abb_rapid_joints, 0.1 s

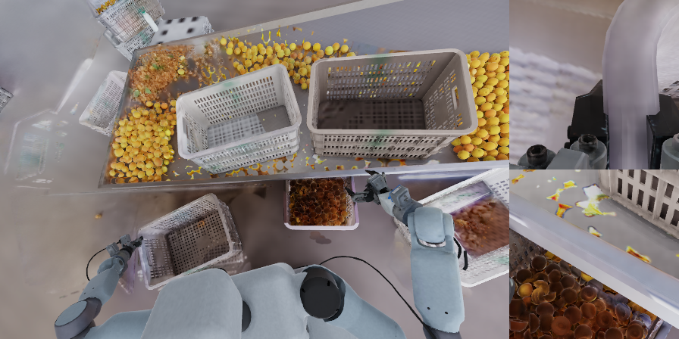R joints -133 51 110 121 51 -35 -51, 302 -468 535, 76 27 -60, 35 -94 1, 101. L joints 133 9 -46 -65 -103 5 18, 427 707 244, 57 7 -82, 12 -99 0, 13. Camera 90 -238 1429, 39 14 -91, -25 -94 -25
T_ROB_R: MoveAbsJ [-132.8,50.5,109.5,120.8,51.3,-34.9,-50.7], vmax, fine, tool0;
T_ROB_R: g_MoveTo 101.4;
T_ROB_L: MoveAbsJ [133.4,9.0,-46.1,-64.8,-103.3,4.6,17.9], vmax, fine, tool0;
T_ROB_L: g_MoveTo 13.0;

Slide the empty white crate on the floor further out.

T_ROB_L: MoveAbsJ [122.6,-3.1,-48.0,-69.8,-91.4,12.2,13.5], vmax, fine, tool0;
T_ROB_L: g_MoveTo 0.0;
